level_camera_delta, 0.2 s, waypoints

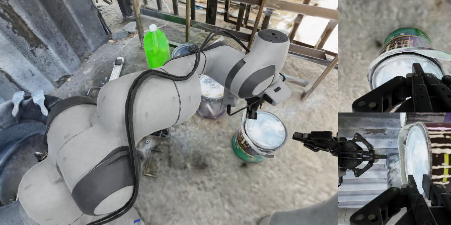R 392 727 294, -91 10 39, 10 99 -3, 17. L 222 677 366, 4 100 -8, 23 7 97, 0. Camera 935, -10 86 51, 99 12 0

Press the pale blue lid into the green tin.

R533486488499497500499 L560528480507500504500
